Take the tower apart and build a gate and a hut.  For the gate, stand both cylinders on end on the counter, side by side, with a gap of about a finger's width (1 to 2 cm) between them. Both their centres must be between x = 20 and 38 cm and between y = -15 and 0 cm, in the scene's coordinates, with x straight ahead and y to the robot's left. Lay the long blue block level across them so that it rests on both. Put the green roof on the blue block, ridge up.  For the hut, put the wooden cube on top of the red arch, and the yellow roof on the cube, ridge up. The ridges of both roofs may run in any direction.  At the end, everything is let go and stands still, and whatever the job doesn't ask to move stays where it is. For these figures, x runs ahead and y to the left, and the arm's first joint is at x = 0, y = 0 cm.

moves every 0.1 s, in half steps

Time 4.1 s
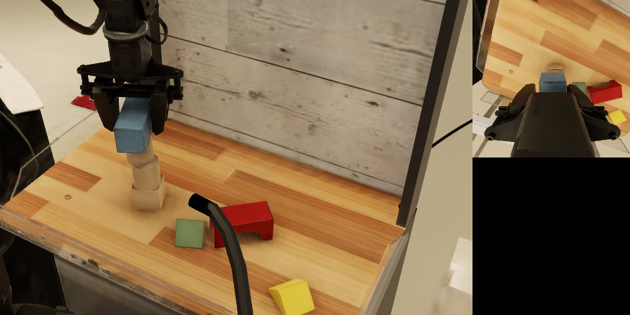C538 R476590376501600502401500512033

R500506498498498500462
R500506498498500500472
R500504500498500500472
R500504500498498500472
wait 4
R506482501
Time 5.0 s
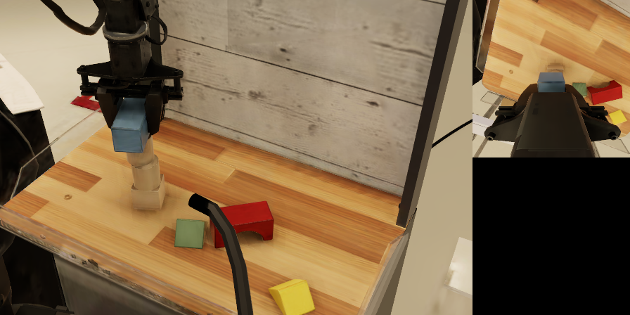C538 R476590376501600502401500512029

R510462503502498500490
R524474505
R537486509502496500490
R557502511500498500490
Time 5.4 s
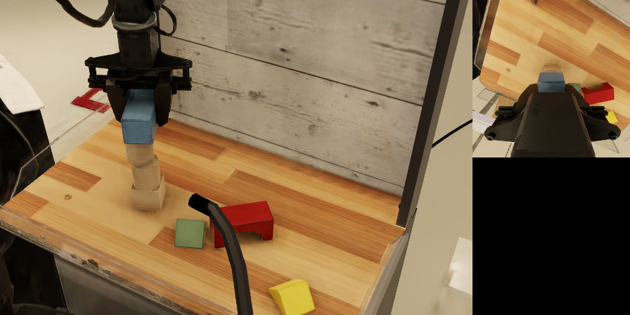C538 R479589378500600501400500507029

R570514517502498498490
R551510510
R549516510
R557526515504498499490
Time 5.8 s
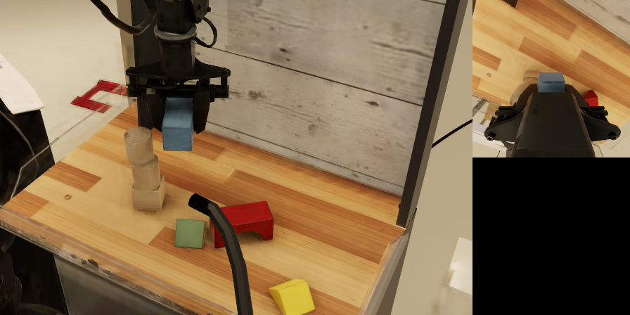C538 R487592379500600500400500505029

R559530513
R553540509502500500490
R547544510
R537538507
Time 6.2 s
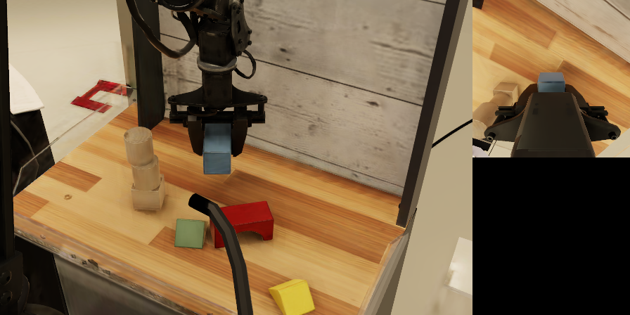C538 R497603381500600499400500502029

R524532503502500500490
R516524502
R512522501
R510516499500500500490
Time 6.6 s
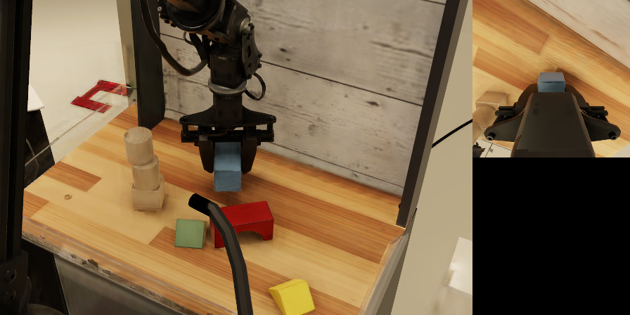C538 R499609382500600500400500501029

R510512499
R510506499
R508506501
R508506501
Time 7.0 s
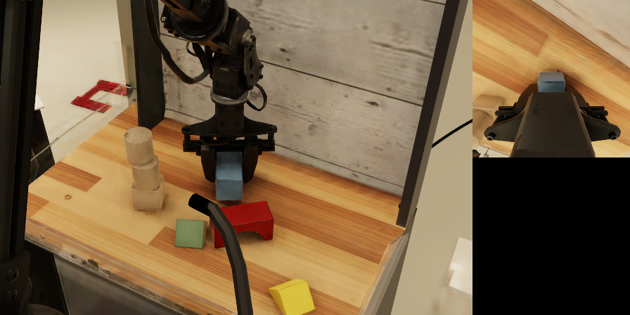C538 R499612382500600499400500500029

R508508501
R508506501
R508502501
R506500501
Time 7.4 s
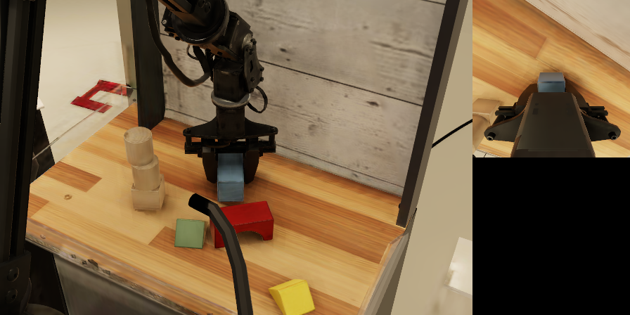C538 R499612383501600501400501500029

R506500501
R506500499
R506500499
R504500500
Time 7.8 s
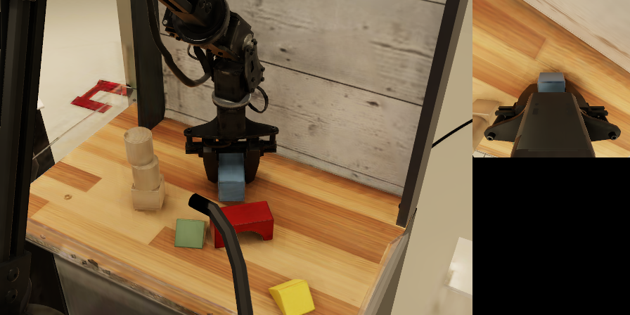C538 R500612383501600501400501500029

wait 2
R502500498500500500515
R500500500500502500515
R502500498500500500512
R500494502
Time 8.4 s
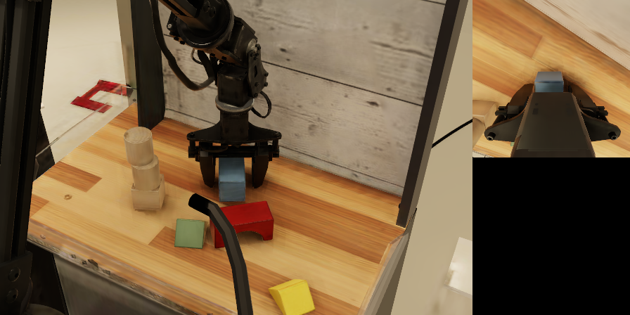C538 R500614382500600500400500501042

R498494502
R498496502
R498496502
R500470504502500498509
R501442506502498498509
R489420505502498498505
R476410501
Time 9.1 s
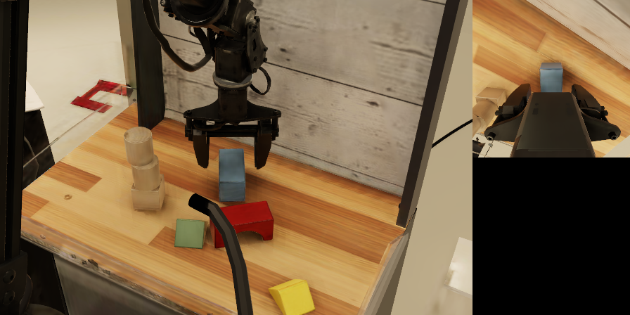C538 R499604381500600500400500501050

R461416493500500500500
R447428487
R437446484
R433460484
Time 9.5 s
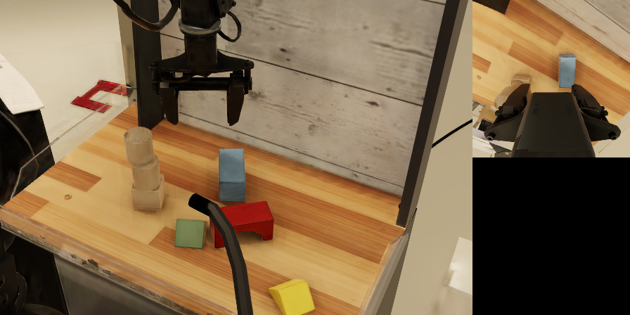C538 R491590381501600503400501502050

R445476485
R453490488
R457498489
R459500489
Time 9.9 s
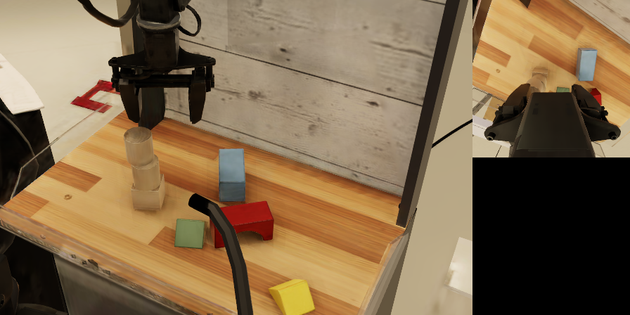C538 R482589378500600502400500501050

R467500492
R474500495
R482504496
R484508496
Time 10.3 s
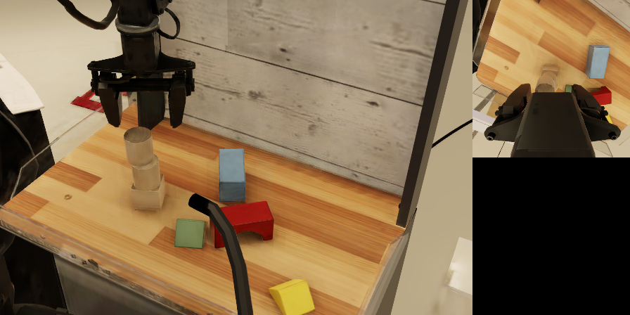C538 R478589377500600501400500501050

R486510496
R486510496
R486510496
R488508499
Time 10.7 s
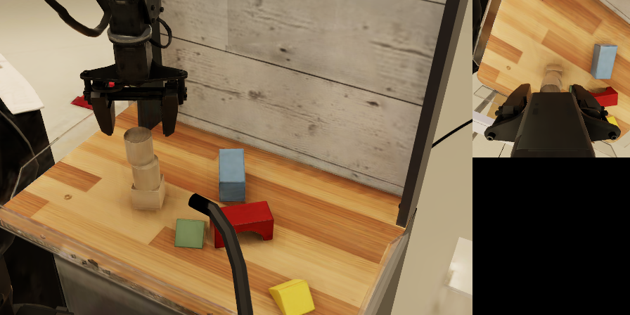C538 R476591376500600501400500501050

R492504501
R496500500
hold
hold
hold
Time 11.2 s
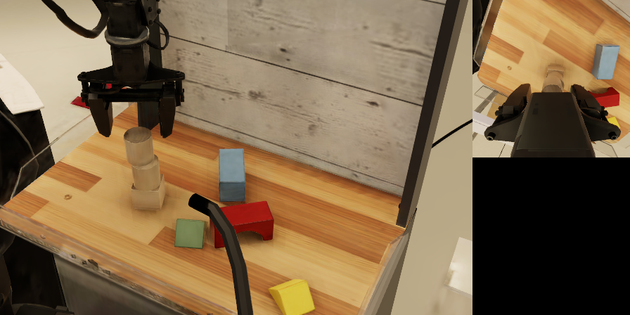C538 R476591376500600501400500501050

hold
R498512500
R498522502
R500522500
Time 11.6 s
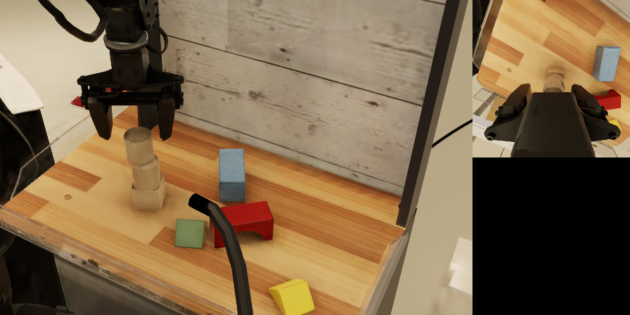C538 R475593377500600503400500501050

R500518500
R500516500
R500518500
R500518498
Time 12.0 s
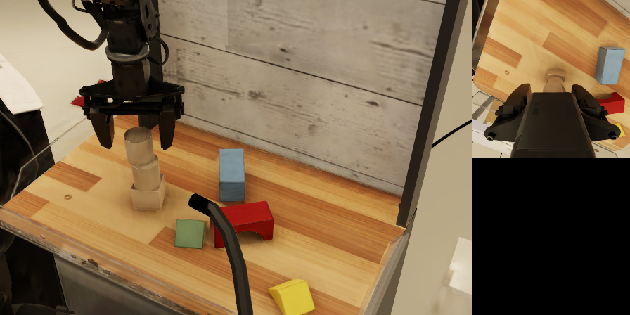C538 R475596377500600503400500501050

R500518498
R500516498
R500510498498500500460
R500504500498500500460
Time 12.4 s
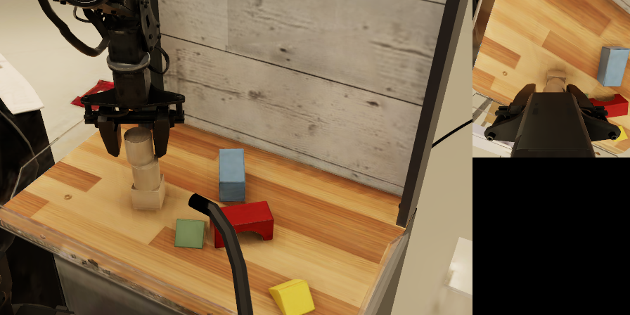C538 R475598377500600502400500501032

R498502500498500500463
R500502500498500500472
R500502500498500500472
R500502500498498500472
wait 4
R506482501502498500490
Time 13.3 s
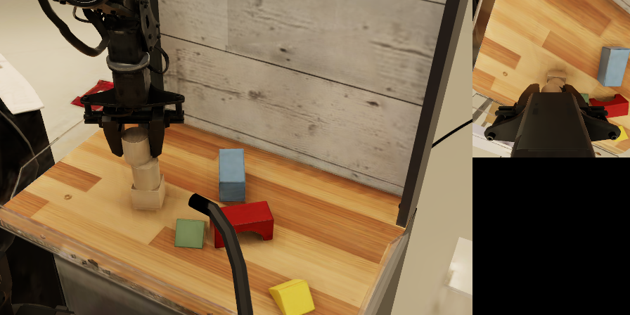C538 R475598377500600502400500501028

R512462503
R531468498500494500490
R548480502502490498490
R569492496502494498490
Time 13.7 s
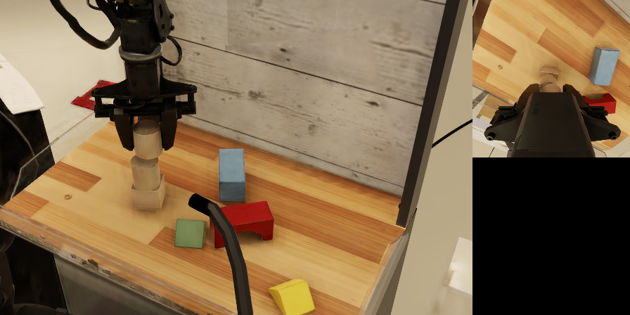C538 R480595376500600500400500494028

R579498498502496498490
R571502497502498498490
R569508496502498498490
R575510497502496498490
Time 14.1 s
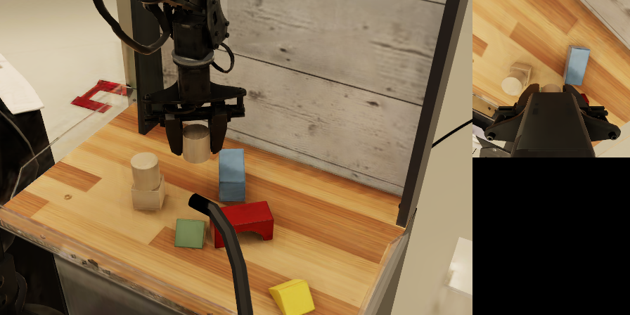C538 R492597376500600500401500488028

R581512496502498498490
R563506498
R563510496502500498490
R569516498502494498490
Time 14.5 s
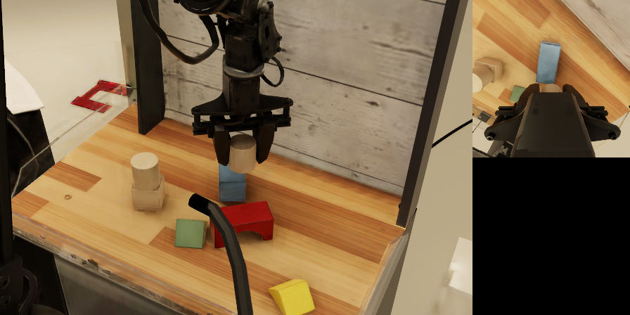C538 R504600375500600500401499484028

R579520496502496498490
R557514495
R551514496504500497490
R553516498504494497490
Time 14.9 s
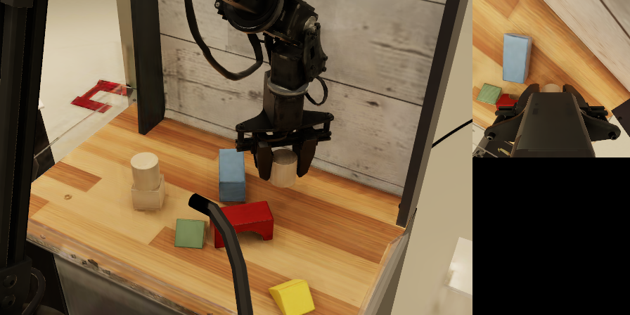C538 R514605375500600500402500480028

R553518496
R539510497502500498490
R529510497502498498490
R524512501502494496490
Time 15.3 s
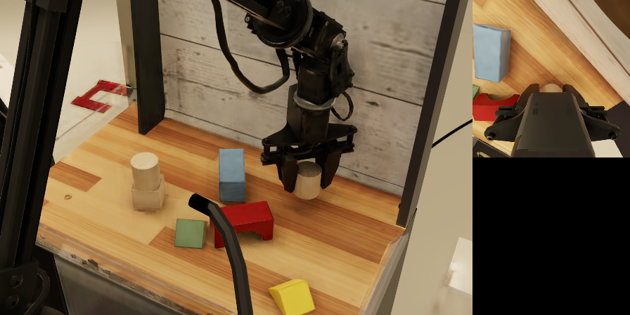C538 R520609375499600500403499477028

R524514499
R520506498502498498490
R514504498
R510504497
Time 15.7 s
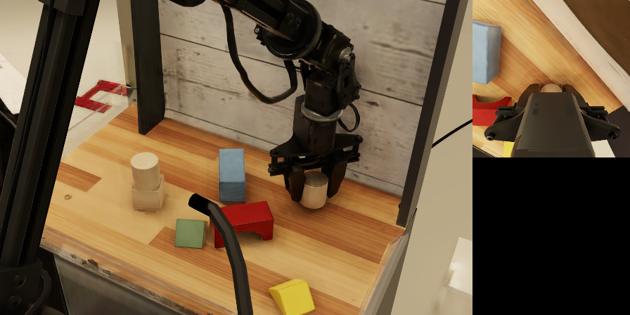C538 R521611375499600500403499475028

R506506497
R504508497
R504508497
R504502497
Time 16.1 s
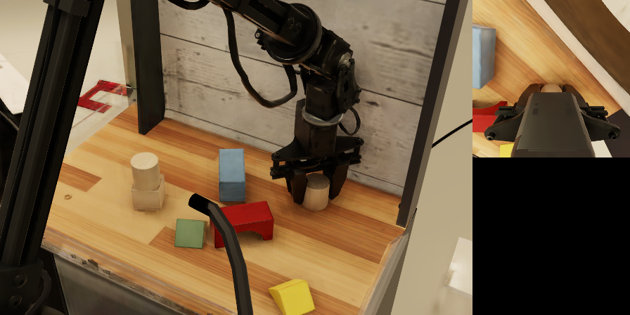C538 R522613375501600501403501475028

R506498499
R506498497
R504500497
R504500497
R506498497
R506498499
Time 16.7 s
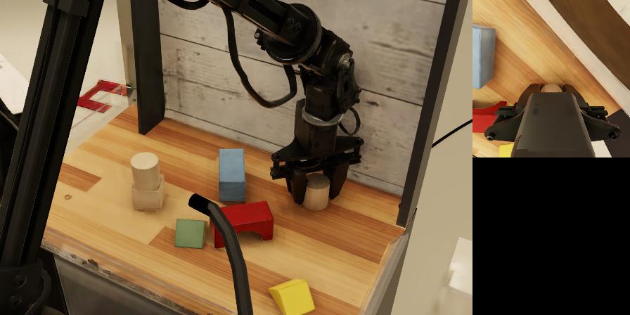C538 R522613375501600502403502475028

R504500499
hold
hold
hold
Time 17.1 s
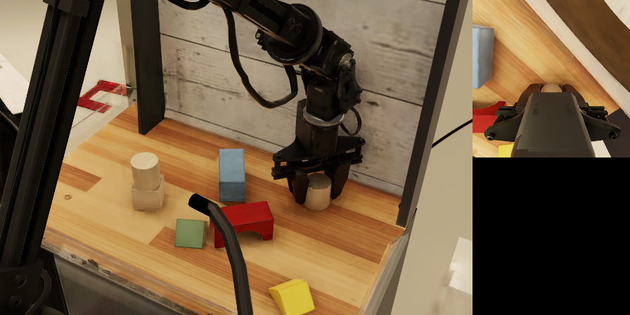C538 R523612375502600502403502475028

hold
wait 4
R498500500500500502515
R498500500500500502515
R500500500498500500513
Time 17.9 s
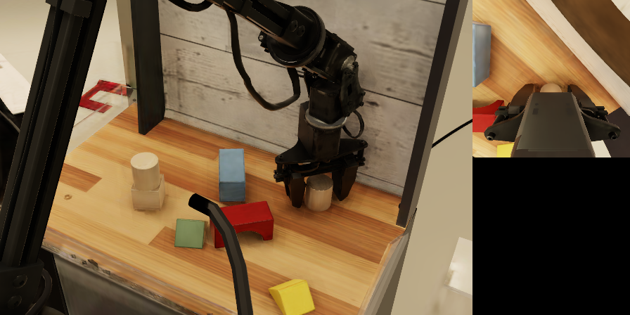C538 R523613375501600502403502476041

hold
R498496502
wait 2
R501476504502500498509
R501452506502500496509
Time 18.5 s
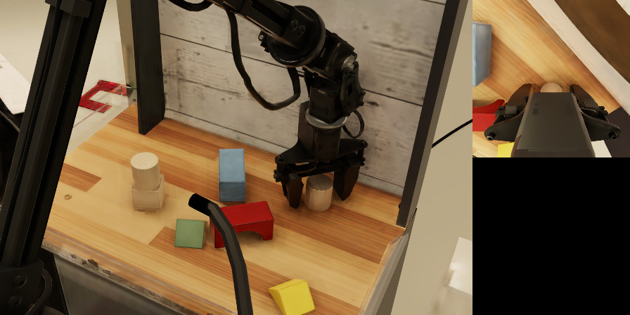C538 R523612374501600501403501476047

R488450503500500500505
R476456501
R458460499
R441458503
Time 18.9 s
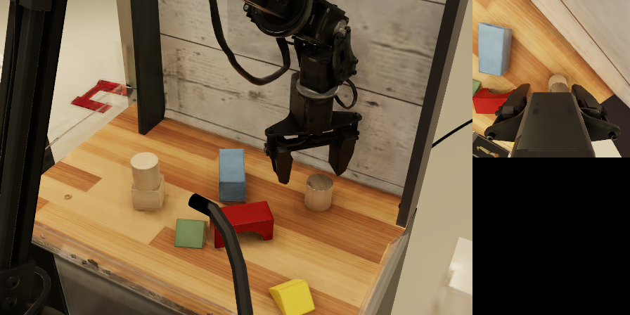C538 R519603375502600502403502477050

R429464503
R425470503
R429474503
R427480503
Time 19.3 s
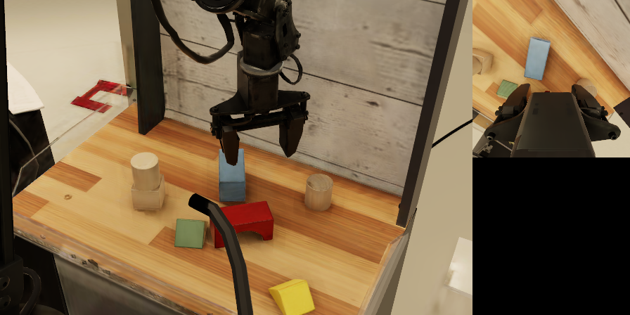C538 R505598375501600503403502477050

R423484501
R423486503
R425488503
R429492501
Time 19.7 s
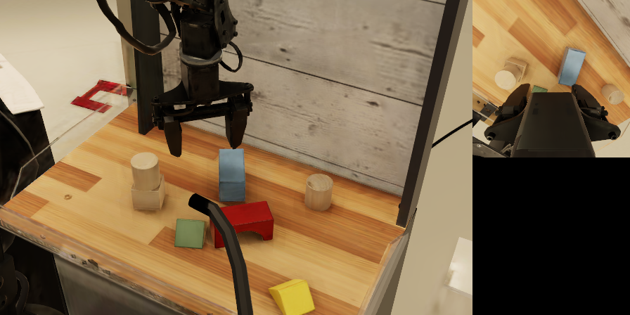C538 R491596376501600502403501477050

R436494500502496500500
R462498499
R470500500
R469502502
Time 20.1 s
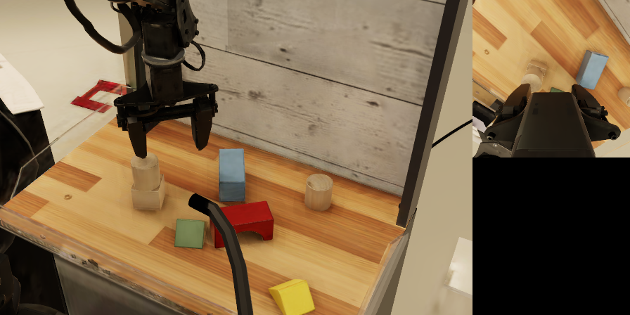C538 R483596375500600501403501476050

R467504504
R471502503
R480502502
R486504502
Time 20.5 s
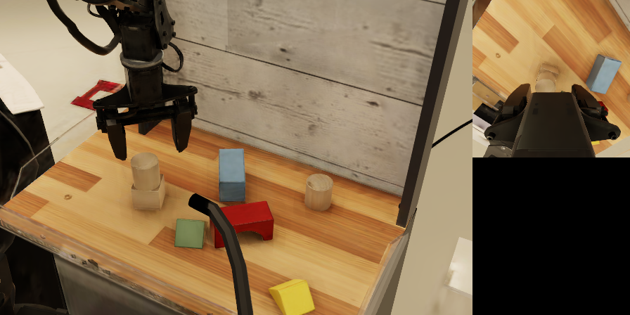C538 R478597376500600501403501476050

R490508501500498500500
R490512501
R490514501
R488512501500500502500
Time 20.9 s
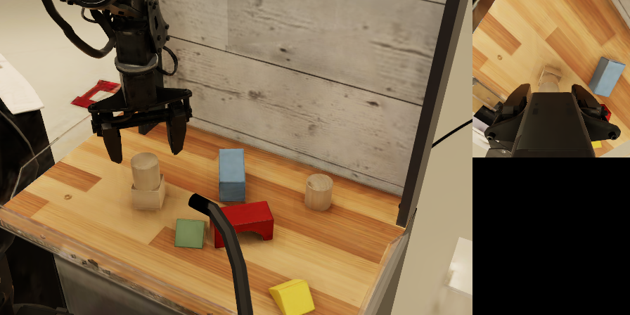C538 R477598376500600502403501475050

R490508499
R496504501
R498502502
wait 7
R498512500
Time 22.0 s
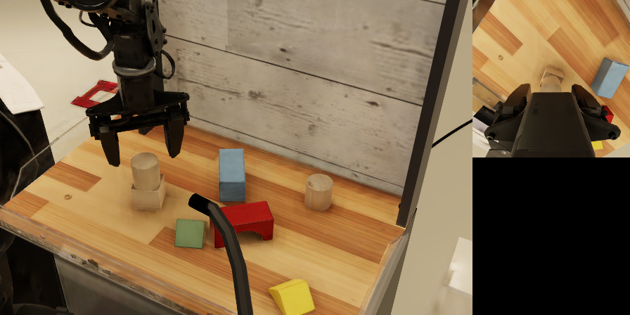C538 R477599376500600502403501474050

R498522500
R498522498498502502500
R498512498
R498510498
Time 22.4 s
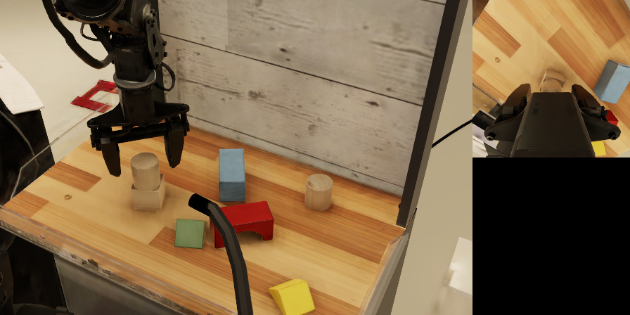C538 R476602376500600501403501475050

R498514500
R500516498
R498516498
R498514500
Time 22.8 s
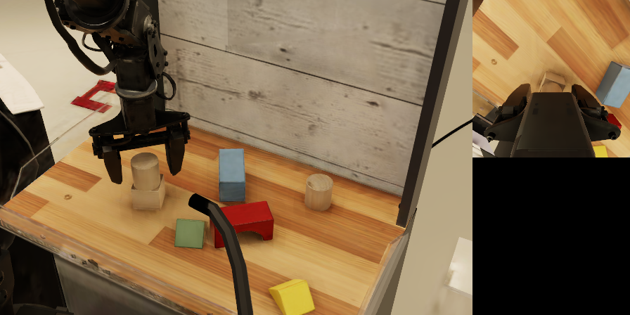C538 R477605376501600501403501475050

R498508498500500500460
R498502498500500500460
R498500500500500500463
R500498500500500500472
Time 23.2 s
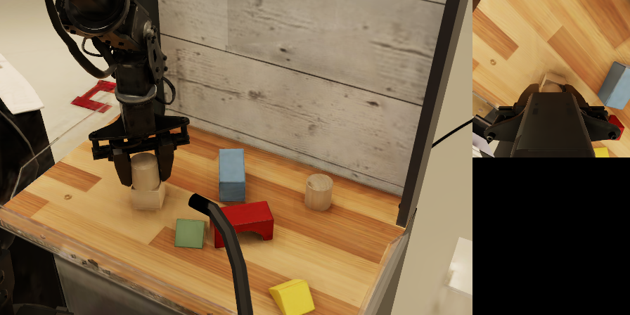C538 R476606376500600501403501475028

R500498500500500500472
R500498500500500500472
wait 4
R504482502
R508466503502500500490
R520468488
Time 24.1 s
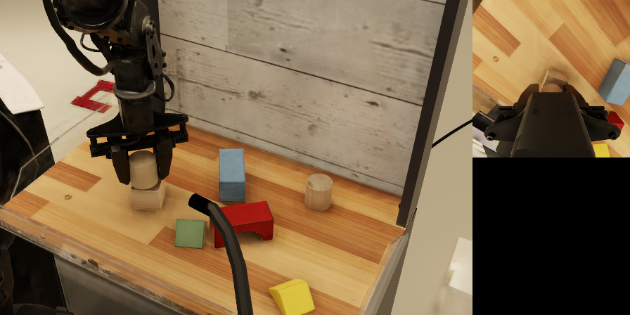C538 R476604375500600501403500474028

R535474476500502500490
R554480468
R568486468
R550492474
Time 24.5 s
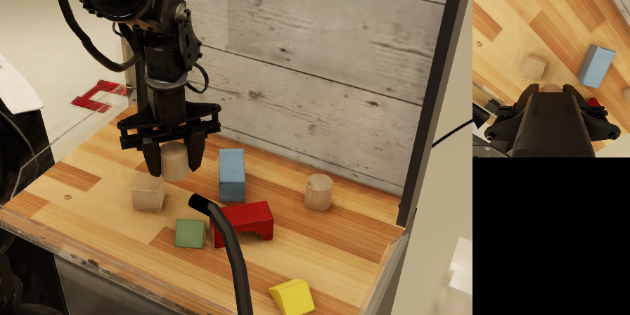C538 R486600372501600502403502475028

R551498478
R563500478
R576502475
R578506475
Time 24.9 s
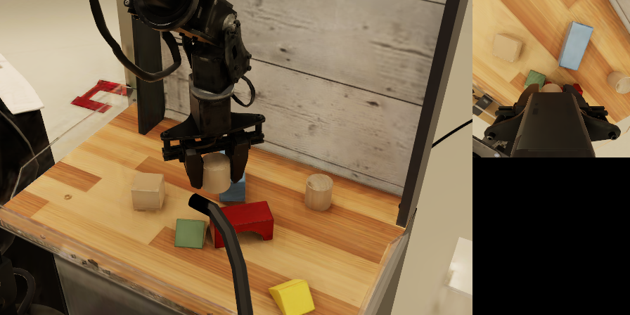C538 R497600367501600502404501474028

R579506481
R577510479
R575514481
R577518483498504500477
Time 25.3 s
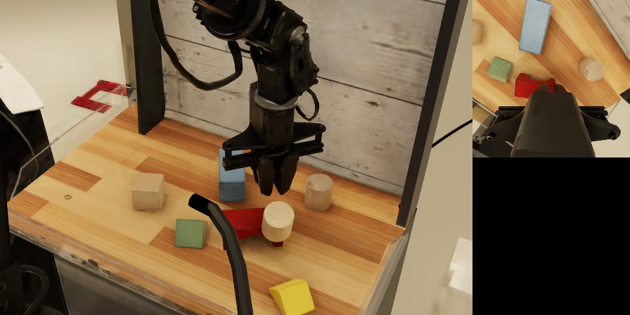C538 R511602365501600502403502474003

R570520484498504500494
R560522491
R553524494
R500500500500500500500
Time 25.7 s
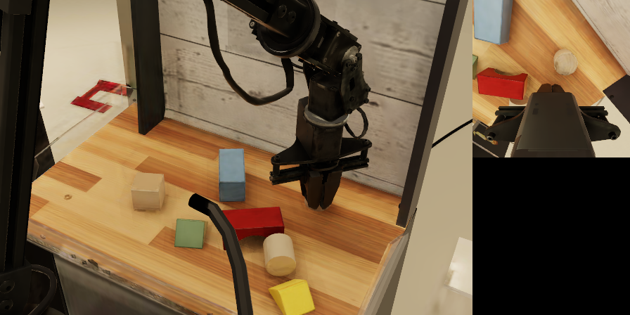C538 R521605364501600501403501476000

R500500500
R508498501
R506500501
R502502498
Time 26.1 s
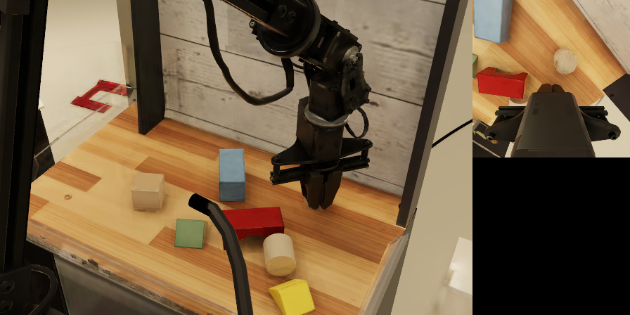C538 R521605364501600501403501476000

R502502496
R502502498
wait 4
R497494496516504504540
R493486493531508508540
R496484485537512507540
R495486477536512504520
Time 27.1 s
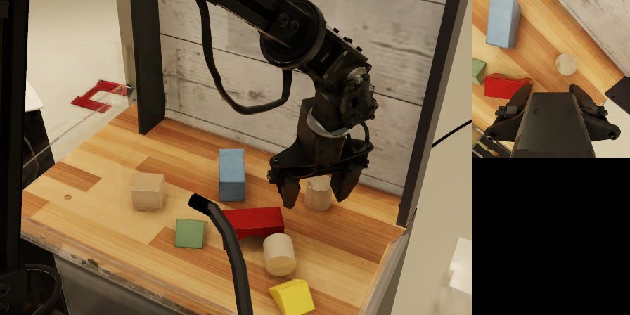C538 R520603364496598521402501479046

R489490472536512504508
R488492470536512504500
R488496468536512504500
R486498466534514504500
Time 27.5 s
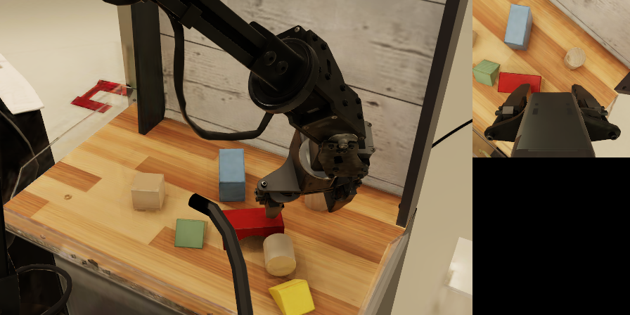C538 R516602360494588546401501484050

R486498466534512506500
R487500472530510506500
R491500479522510505500
R490504483518508504500
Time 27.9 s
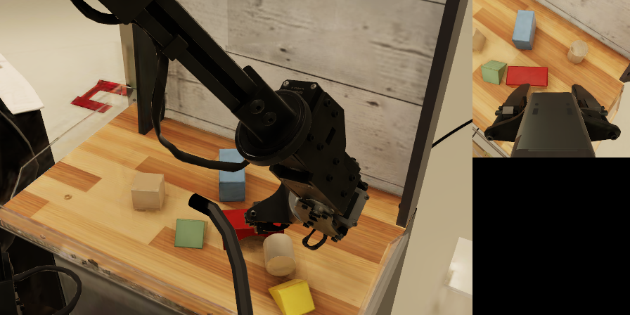C538 R514602355495578562400502491050

R492504487520506504500
R490506487519506506500
R492508487518506504500
R491510489524508505500
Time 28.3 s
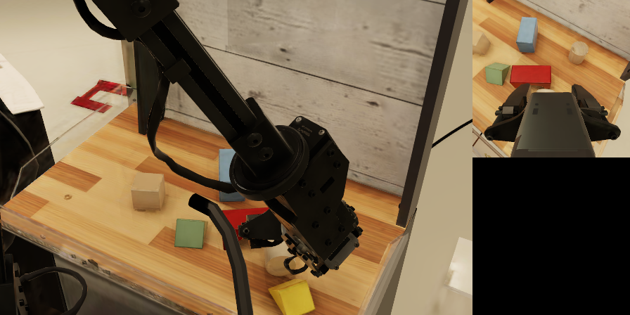C538 R513603353497568573400502493050

R491512489532508506500
R495510491521508507500
R499506494507506505500
hold
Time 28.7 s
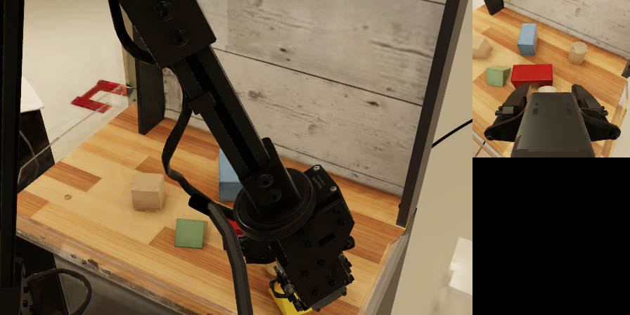C538 R512604352498560580400500497050

R496498498
hold
hold
hold
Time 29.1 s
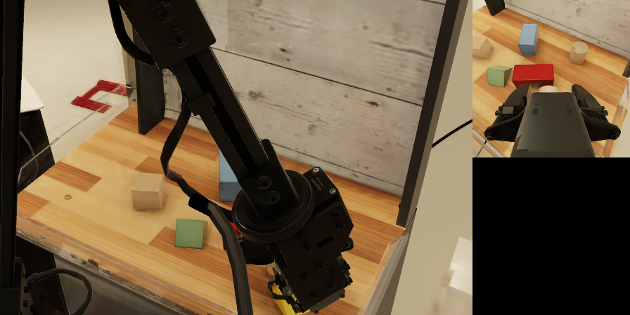C538 R512604352497559580400500497050

hold
hold
R498512502
R498522504498498500500
R496528503
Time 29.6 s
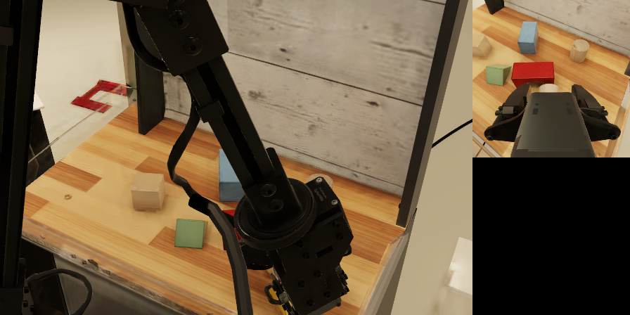C538 R512606352498559581400500497050

R496520503
R500516502
R502518502
R506518503
